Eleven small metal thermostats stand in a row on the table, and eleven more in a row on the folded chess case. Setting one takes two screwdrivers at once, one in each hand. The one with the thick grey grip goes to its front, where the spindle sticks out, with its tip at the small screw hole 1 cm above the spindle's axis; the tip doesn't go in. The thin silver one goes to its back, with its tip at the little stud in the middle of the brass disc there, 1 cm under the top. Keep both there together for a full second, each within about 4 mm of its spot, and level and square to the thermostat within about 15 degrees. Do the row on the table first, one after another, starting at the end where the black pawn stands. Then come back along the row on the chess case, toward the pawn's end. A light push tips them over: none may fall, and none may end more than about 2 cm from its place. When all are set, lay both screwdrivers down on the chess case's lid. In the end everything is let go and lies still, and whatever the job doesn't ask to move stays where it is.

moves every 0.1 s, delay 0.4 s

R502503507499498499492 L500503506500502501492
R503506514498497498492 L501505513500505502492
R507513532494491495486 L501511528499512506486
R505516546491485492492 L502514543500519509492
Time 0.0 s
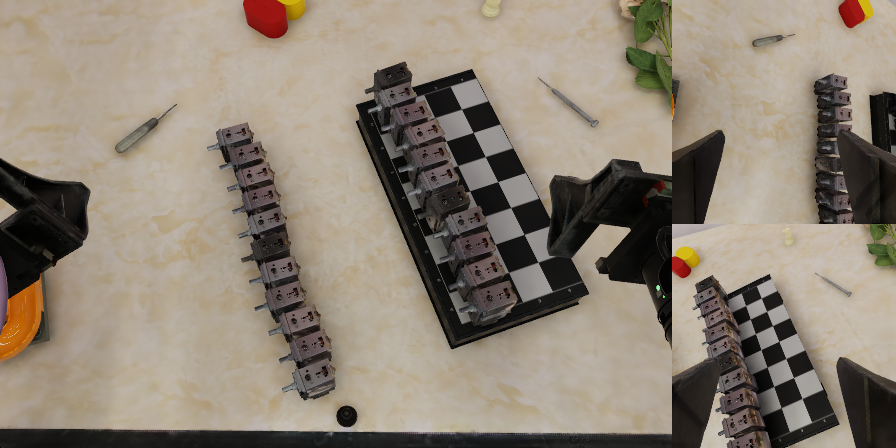C566 R555634313495526596597526498090 L429638312493545589584454530090

R503517557489477490486 L505514553502528512486
R496508561490470490491 L509511558504535514492
R490497564493464491486 L512506559507541515486
R491495565494463490492 L513500561510545516492
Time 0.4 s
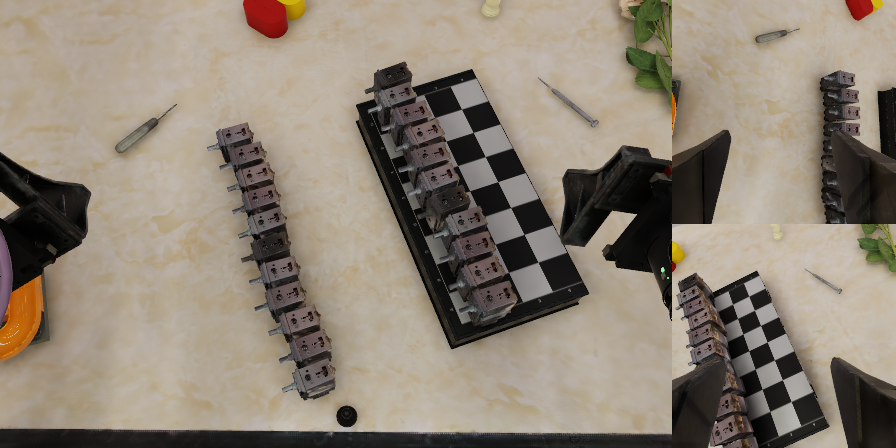C566 R559639318498533594597522494078 L428642315495549587586458529078

R493497564494462489486 L512491564514547517486
R497507560491463487491 L511488566516547517491
R500521552488465486486 L510497561515546517486
R501529546486466486492 L509507555512545517491
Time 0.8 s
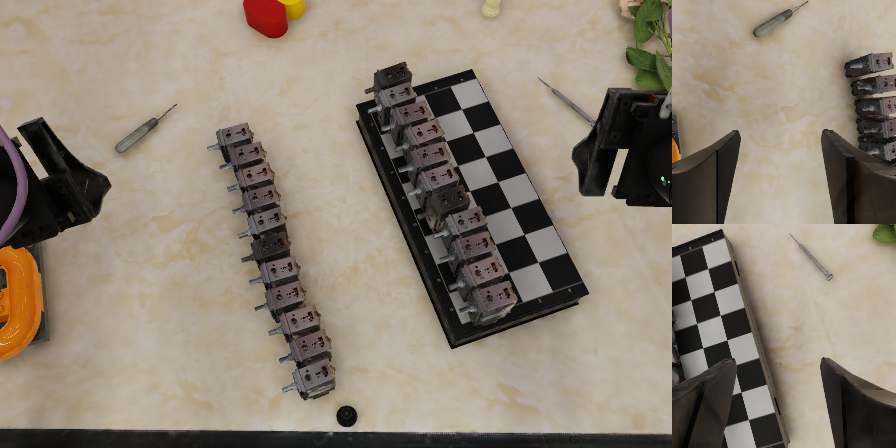C566 R565652335487557581599513507063 L428657328512562578595469510063

R502535540486468487486 L507514550511542516486
R503537537486471488491 L506520545509539514492
R504535530489476491494 L505520536507532511494
R504531525491481493500 L504519530505526508500
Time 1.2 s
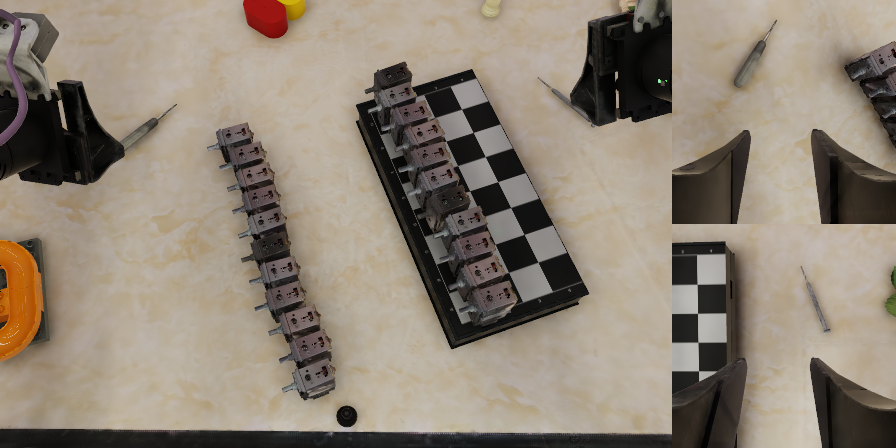C566 R566658356471569567593505535048 L431663344535563569594481470047

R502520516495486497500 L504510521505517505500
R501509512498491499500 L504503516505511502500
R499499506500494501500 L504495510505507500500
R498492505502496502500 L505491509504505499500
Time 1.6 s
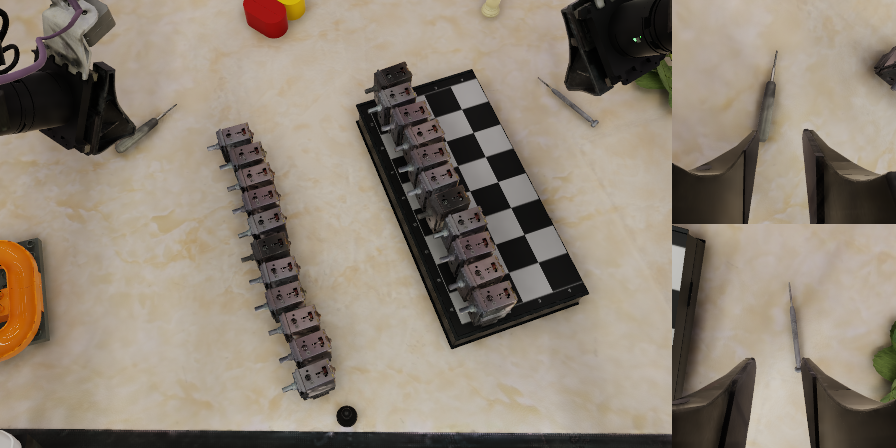C566 R568672369466581548583502556037 L432673357548567557580494440036

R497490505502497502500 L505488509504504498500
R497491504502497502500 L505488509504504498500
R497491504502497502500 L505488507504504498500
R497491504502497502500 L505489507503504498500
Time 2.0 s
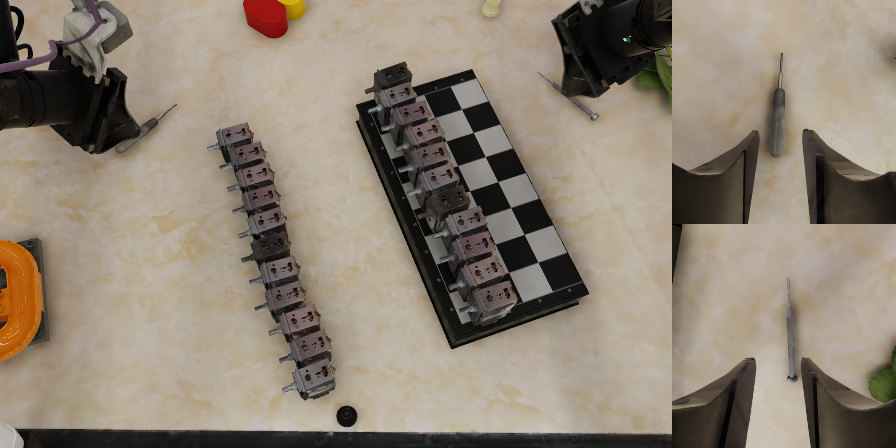C566 R569678372466585541579502562037 L431678360550569553575498433036

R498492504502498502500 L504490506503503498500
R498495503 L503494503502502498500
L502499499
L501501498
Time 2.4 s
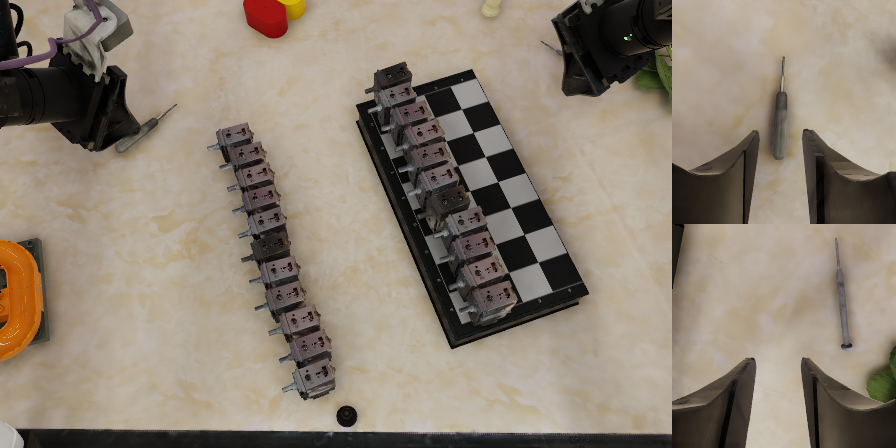C566 R569677372465584541578502563037 L431677361550568554574499432036

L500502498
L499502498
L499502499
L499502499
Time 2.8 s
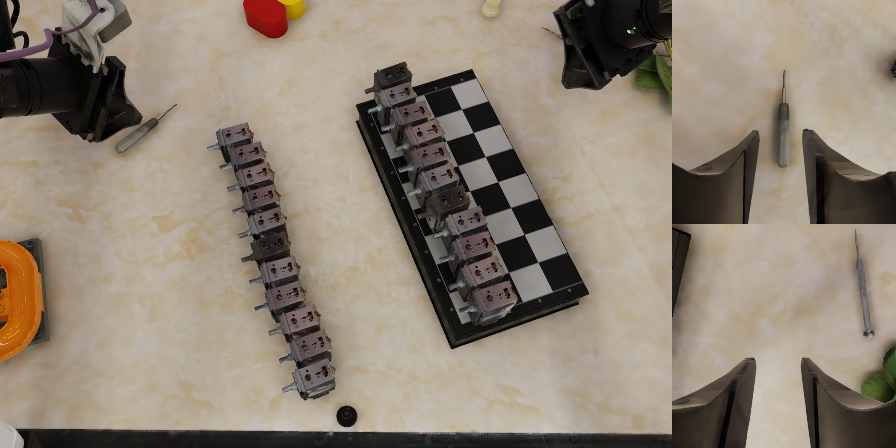C566 R569675373463583542577502564037 L433675363553565554572499431036

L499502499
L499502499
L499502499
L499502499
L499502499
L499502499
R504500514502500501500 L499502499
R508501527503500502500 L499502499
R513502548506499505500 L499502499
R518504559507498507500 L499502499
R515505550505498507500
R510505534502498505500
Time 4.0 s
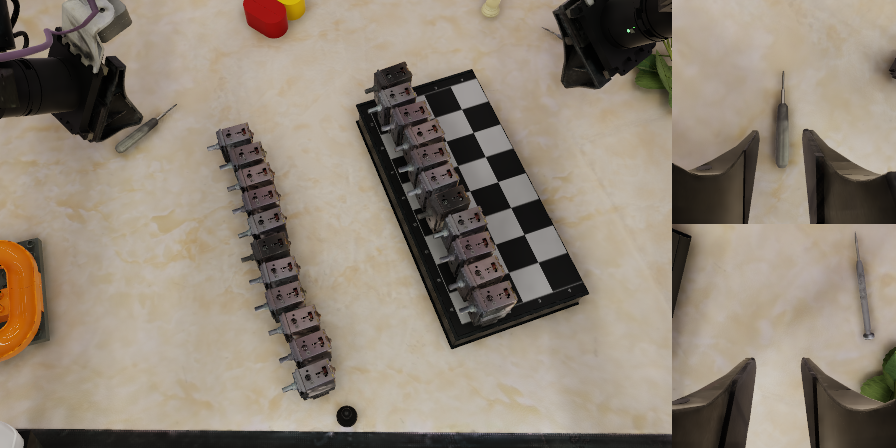C566 R569675375463583542577502564037 L433675363553565554572499430036

R501503510499497504500
R496498500498497503500
R493497495498497502500
R494497496
